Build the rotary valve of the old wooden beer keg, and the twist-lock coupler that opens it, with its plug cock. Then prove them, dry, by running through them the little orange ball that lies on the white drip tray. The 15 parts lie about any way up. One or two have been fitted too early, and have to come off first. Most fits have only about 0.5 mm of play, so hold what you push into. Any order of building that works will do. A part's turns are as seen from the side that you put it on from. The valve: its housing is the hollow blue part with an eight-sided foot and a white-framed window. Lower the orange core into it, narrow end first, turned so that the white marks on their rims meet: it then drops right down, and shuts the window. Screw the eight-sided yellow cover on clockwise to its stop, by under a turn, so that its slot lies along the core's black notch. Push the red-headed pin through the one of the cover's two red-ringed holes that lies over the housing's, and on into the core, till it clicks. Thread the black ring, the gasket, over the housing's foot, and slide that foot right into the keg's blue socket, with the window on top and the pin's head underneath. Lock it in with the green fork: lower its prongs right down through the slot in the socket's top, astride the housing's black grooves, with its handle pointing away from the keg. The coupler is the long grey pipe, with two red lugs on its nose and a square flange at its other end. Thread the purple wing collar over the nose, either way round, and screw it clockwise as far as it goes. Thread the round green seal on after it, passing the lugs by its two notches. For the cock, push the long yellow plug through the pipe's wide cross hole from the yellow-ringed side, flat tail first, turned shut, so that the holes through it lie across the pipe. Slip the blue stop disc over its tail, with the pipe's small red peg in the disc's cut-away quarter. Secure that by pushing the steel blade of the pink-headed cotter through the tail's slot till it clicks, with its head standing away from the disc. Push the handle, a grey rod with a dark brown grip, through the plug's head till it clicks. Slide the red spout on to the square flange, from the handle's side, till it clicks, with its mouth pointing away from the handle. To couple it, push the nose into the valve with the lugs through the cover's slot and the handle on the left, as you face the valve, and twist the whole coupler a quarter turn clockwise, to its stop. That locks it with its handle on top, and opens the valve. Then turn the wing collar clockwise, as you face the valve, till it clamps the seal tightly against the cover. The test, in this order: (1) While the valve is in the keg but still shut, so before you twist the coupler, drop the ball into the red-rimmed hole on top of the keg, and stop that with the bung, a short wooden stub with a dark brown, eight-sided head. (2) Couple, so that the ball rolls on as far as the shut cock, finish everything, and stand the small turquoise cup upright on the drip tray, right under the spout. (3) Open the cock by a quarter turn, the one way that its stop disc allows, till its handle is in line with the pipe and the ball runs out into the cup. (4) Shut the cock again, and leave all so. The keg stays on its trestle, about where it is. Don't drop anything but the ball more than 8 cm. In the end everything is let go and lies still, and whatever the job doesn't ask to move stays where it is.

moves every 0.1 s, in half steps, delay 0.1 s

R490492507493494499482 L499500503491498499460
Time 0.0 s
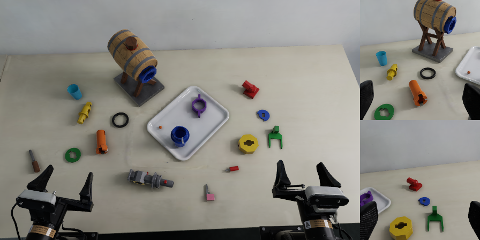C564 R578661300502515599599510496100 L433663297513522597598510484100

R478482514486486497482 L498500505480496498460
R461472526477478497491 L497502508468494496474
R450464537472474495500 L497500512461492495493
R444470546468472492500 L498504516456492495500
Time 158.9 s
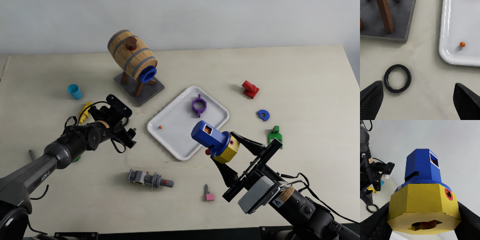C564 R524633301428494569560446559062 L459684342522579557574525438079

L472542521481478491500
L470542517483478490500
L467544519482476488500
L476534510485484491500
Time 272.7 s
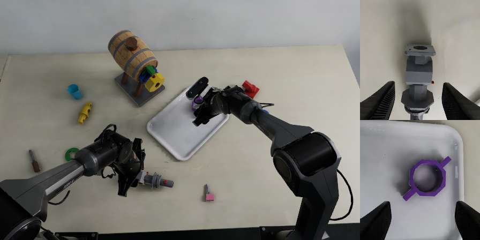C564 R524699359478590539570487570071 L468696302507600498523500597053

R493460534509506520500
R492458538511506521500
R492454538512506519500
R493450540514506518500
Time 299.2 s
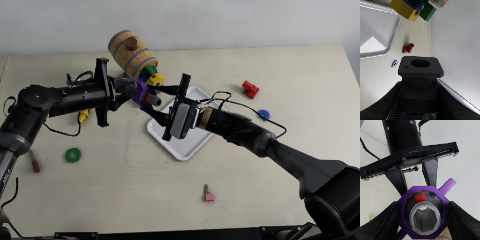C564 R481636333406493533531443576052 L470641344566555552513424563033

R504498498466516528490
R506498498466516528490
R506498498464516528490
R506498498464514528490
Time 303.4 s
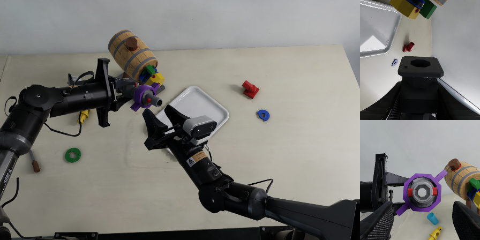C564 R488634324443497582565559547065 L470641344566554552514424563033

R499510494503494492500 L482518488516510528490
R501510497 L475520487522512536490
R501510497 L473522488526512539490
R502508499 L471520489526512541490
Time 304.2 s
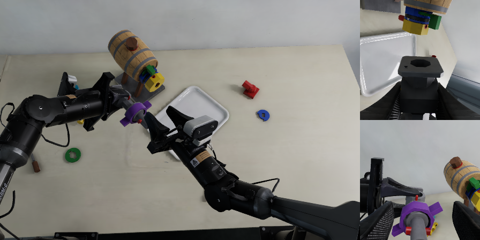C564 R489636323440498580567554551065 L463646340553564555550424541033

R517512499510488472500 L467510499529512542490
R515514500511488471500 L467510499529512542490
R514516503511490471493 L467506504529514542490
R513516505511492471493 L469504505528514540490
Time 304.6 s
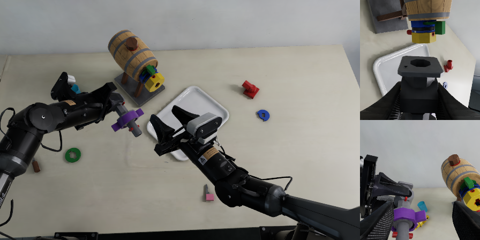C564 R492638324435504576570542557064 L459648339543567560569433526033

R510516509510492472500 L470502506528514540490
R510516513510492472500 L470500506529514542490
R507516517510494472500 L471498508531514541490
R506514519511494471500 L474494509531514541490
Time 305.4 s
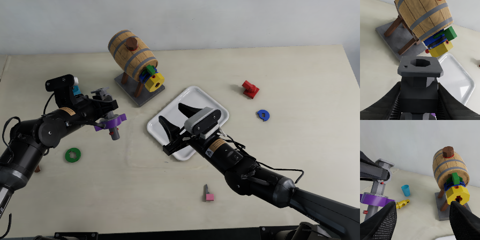C564 R495643327433515572574519565059 L452648341527564572594466495033

R495494504 L489482516534518538490
R495494504 L492480517534518538490
R495496504 L496478517534518538490
R497500503 L499476518536520537490
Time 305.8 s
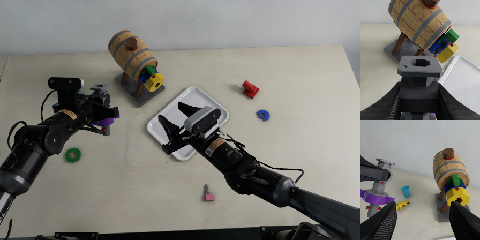C564 R495642327433514573574519565059 L451647342522558578597488481033

L505474517536520537490
L509472516535522535490
L515472515534522533490
L519472514537524534490
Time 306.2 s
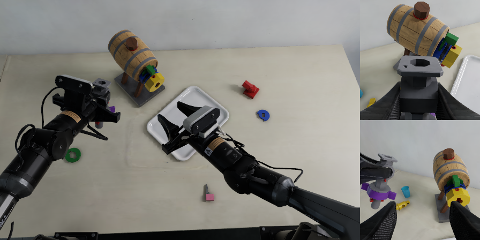C564 R495642327433514573574519565059 L451645344521550584594512469033

L524472511536524532490
L527472512536526532490
L531474511534526533490
L534478509533528531490
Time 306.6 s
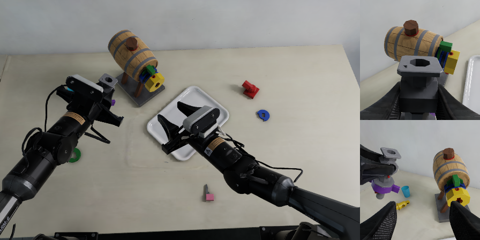C564 R495643327433515573574519565059 L455641346525540588585534461033

L540484507533530531490
L544488505532530530490
L550490500530532529490
L555490496529532527490
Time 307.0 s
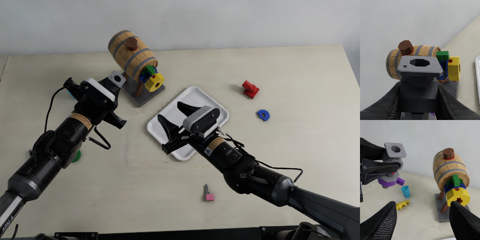C564 R495643327433515573574519565059 L461639346531530590570556457033

L558492492529534527490
L557496491530534529490
L560500487529534527490
L563500484529536527490
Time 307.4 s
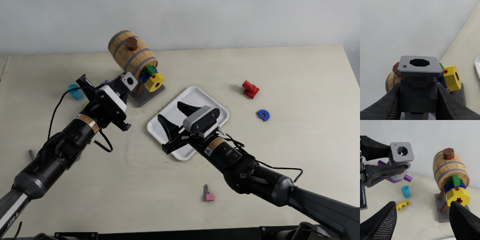C564 R495643327433515573574519565059 L468638345542523588553573456033

L561502480529536527490
L562504478529536527490
L562508473527536528490
L563510470527536528490
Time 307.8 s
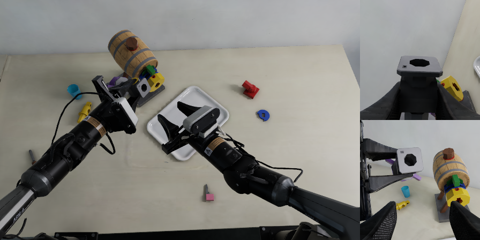C564 R495643327433515573574519565059 L476638343552519583534585459033

L559512470526536524490
L553512471524532520490
L545512472520528515490
L532508478512520508490
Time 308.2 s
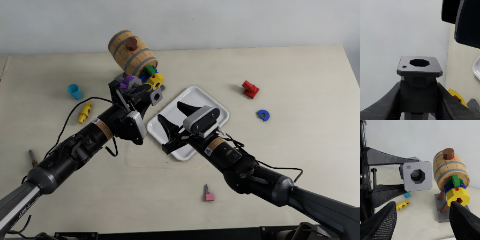C564 R495643327433515573574519565059 L484640339564517575513594468033

L526506480509516507490
L524508481507516506490
L526510480509516507490
L526510480509516507490
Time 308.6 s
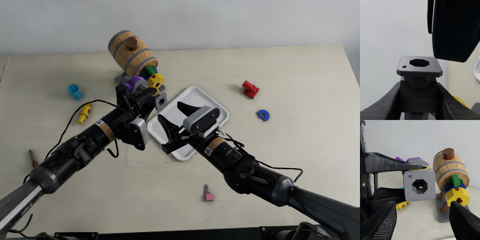C564 R495643327433515573574519565059 L487641337568516571505596473033

L526510480509516505490
L524508481507516506490
L521508484506514504490
L516506487503510501490
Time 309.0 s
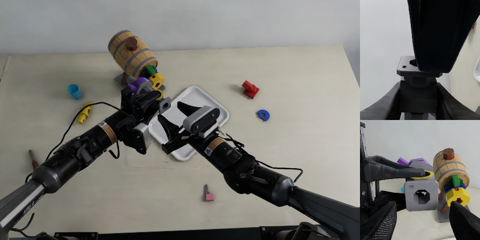C564 R495642327433514573574519565059 L489642335572516568499597477033

L513504490502508499490
L511502491499506498490
L511502491499506498490
L511502491499506498490
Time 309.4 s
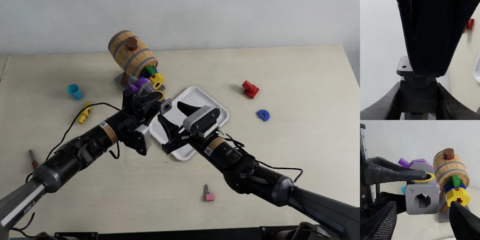C564 R495642327433514573574519565059 L490642335572517567498598478033

L508502492
L505502496
L503502497
hold
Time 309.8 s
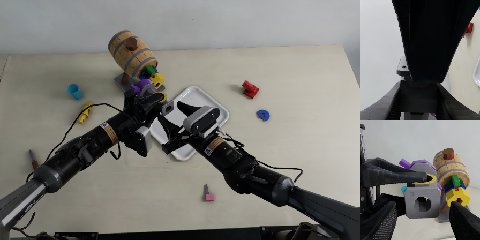C564 R495642327433514573574519565059 L491642334574516565498598478033

hold
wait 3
R488500512
R477502523502498499500
R474502526
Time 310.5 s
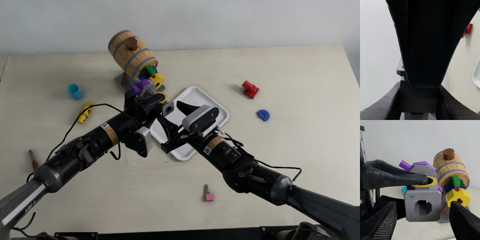C564 R494643329433514573574519565059 L491643334574516565498598478033

R480502519
R483500516
R485500515
R487500514
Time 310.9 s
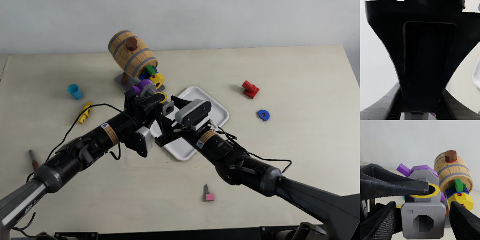C564 R490643332432514572574518565059 L491643334574516565498598478033

R488502512
R488502512
R488502512
R489502509
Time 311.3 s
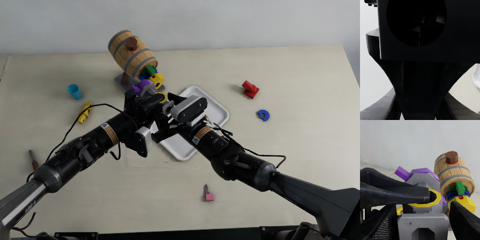C564 R488643335432514572574518565059 L491643334574516565498598478033

R493502505
hold
R499500498499498498466
R499500498499498498466
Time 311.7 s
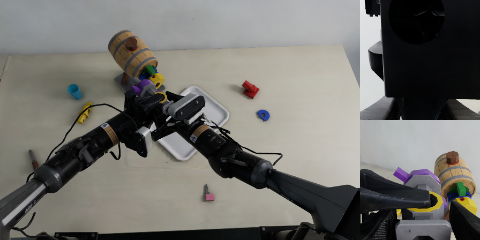C564 R487644336432514572574518565052 L491643334574516565498598478033

R499500498499498498481
R500500500500500500488
R500500500500500500488
R499500498500500500488
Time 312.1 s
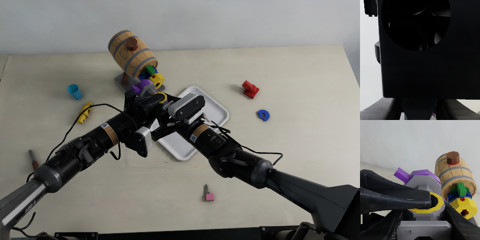C564 R487644336432514572573518566038 L491643334574516565498597478033

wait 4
L500500500502500499515
L500500500502500499515
L500500500500500500510
hold
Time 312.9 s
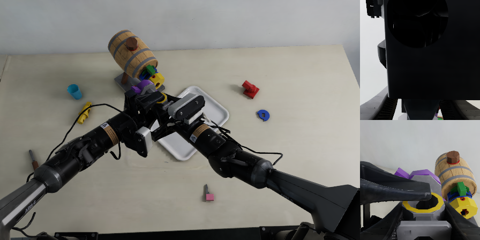C564 R487644336432515572573518566038 L491642334574516565498598479047

hold
hold
L487500490
L476498480
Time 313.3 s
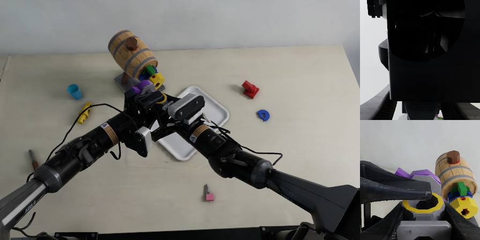C564 R487644335432515572573518566038 L491642334574516565498598478047

L454496465496498502500
L436492458496494502500
L452494469496494502500
L455512496487486501500
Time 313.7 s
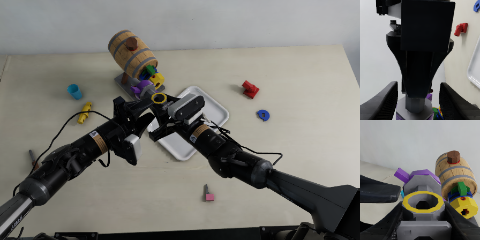C564 R487644335432515572573518566038 L485642328574517566498597476047

L451528519478474501500
R515518500496502495490 L440540532472466501500
R527536497490504491490 L438544538470462500500
R543554494483508486490 L440542537470462500500
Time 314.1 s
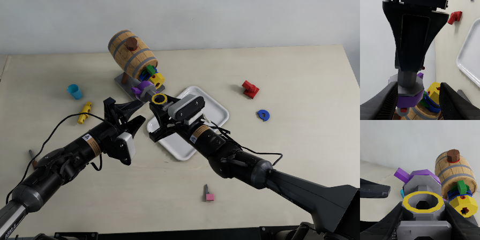C564 R487645335432516572574517565038 L478646330565525571502594465047

R554562494480510485490 L442542536470462500500
R546546495486508487490 L456530530478470501500
R546548491484508487490 L457528532480472500492
R548552486483508486490 L456530534478470501492
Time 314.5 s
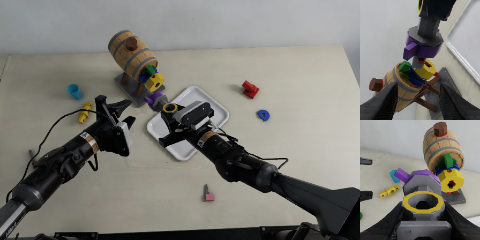C564 R494655334437528573577517561038 L471652334553536577509588453047

R543542488484506489490 L463524531482474499500
R528524494491504495490 L457528532480470500500
R514504498 L452532534478466501500
R506494499 L444538537477460501500
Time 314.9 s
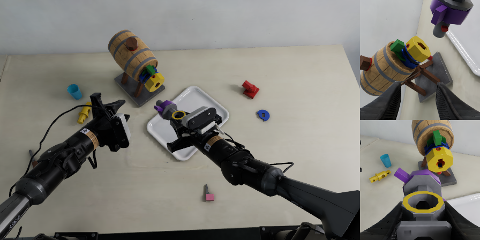C564 R500662332441537572581517557038 L466657338542544579516582445040

R504492500 L442540536475458502500
R504492500 L443540534475458502500
R504492500 L442540532476456500500
R503494501 L445540528477456501500
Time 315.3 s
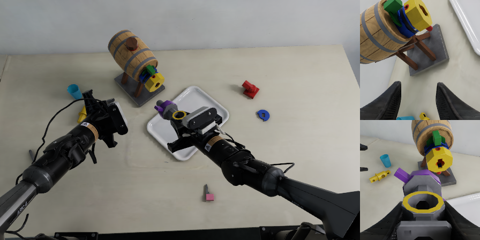C564 R500662332442537572581517557038 L455665344522557579530573439040

L446540526478456501500
L445538524479454502500
L446536521482454503500
L445536519483454507500
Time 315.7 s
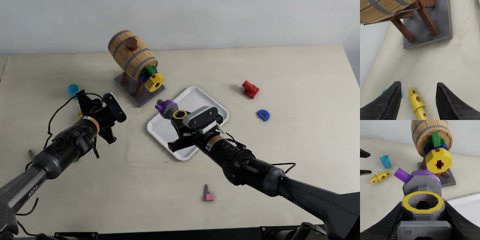C564 R500661332441537572581517557038 L447672347503567574546565440040

L447536519483454507500
L446534517486454508500
L447534514487454510500
L450534511490452511500
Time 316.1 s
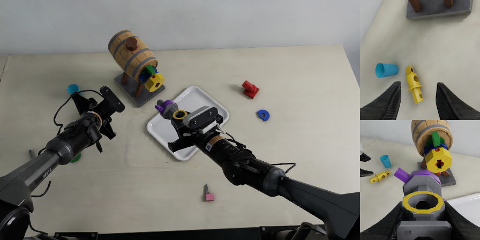C564 R500661332441537572581517557038 L439679350483574565559561447040

L451534508488454514500
L450534506491454515500
L452532505492454517500
L453536503493454518500
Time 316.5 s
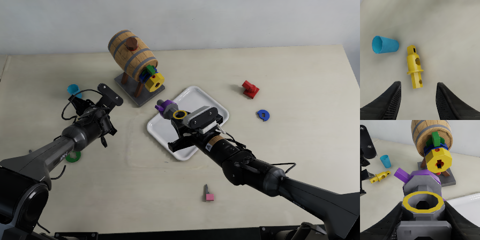C564 R500661332441537572581517557038 L432686351464576553567561459040

L457534501493458520500
L468522501496470515500
L474518500497478514500
L479516502497484512500
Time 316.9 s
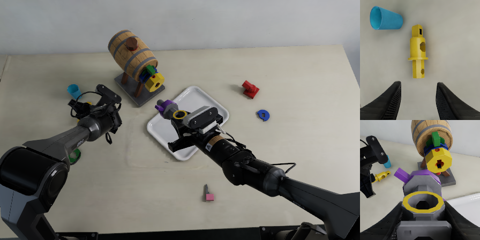C564 R500661332441537572581517557038 L426693351448575541570565470040

L481516502497486512500
L484512503496488511500
L486510502498490510500
L487508501498490510500
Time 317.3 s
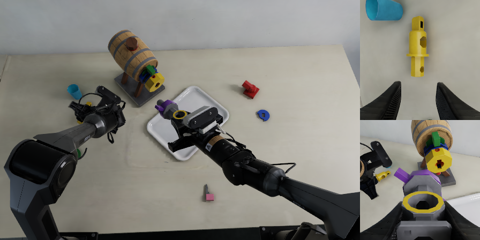C564 R500661332441537572581517557038 L424696351442574535569567473040

L487510499498490510500
L486508502498490510500
L487504501499494507500
L490498502501496506500
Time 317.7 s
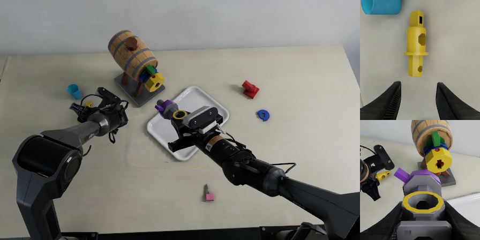C564 R500661332441537572581517557038 L423699351439573531568569475040

L492494501
L492494501
L492494501
L492494501
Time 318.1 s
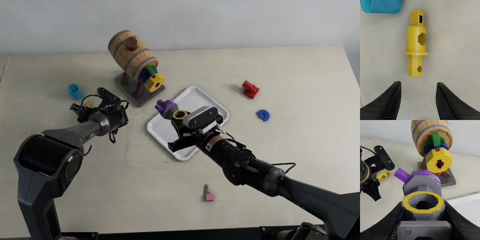C564 R500661332441537572581517557038 L423700351438572531569569476040

L494494502
L497496503
L499496503
hold
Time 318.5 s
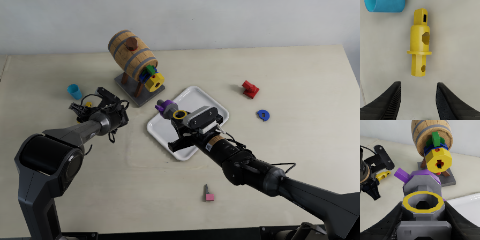C564 R500661332441537572581517557038 L422699351437571530567570476040

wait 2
L488516507
L475528513
L472534516
L476528515
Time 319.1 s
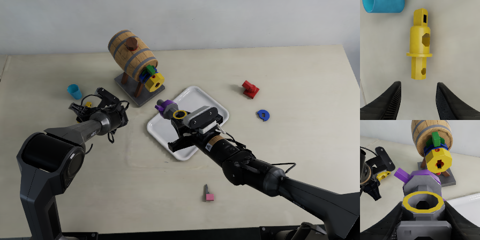C564 R500661332441537572581517557038 L421700351436570531566571476040

L481524512
L485522511
L488520512
L487518510
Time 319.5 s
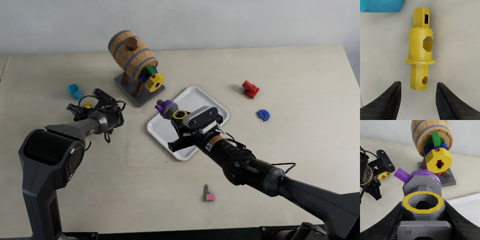C564 R500661332441537572581517557038 L417705353436570530566571476040

L489516509
L489516509
L489516509
L492512508
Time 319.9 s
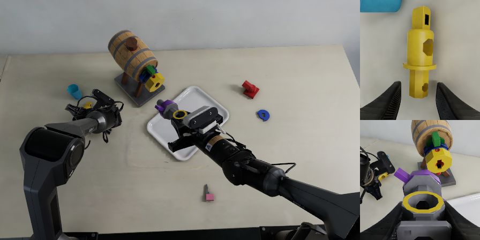C564 R500661332441537572581517557038 L415707354436570530566571476040

L496508506
L500506504
L500504504500500496468
L499504503500500496468
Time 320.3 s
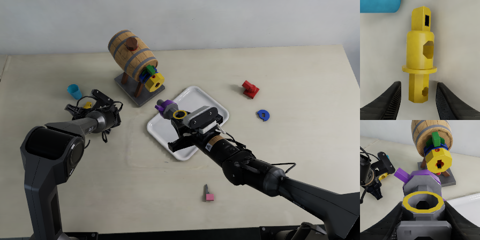C564 R500661332441537572581517557038 L414708355436570530566571476032

L499504503500500496484
L500504500500500496489
L500502500499500498490
L500504500499500498490
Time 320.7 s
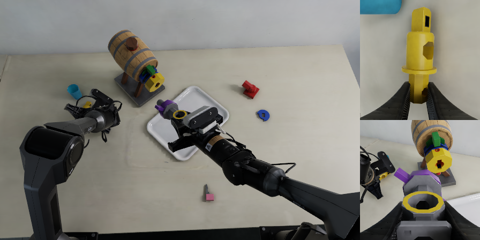C564 R500661332441537572581517557038 L414708355436571531567571476020

L502502499
hold
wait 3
R498486501507496497490
R495470504517492495490
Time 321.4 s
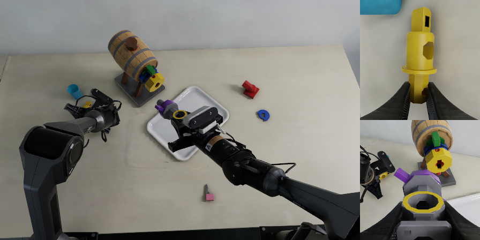C564 R500661332441537572581517557038 L414708355436571531567570476019

R492448506530486489490
R490432507540484487490
R490422507546482485490
R490418507548484486490
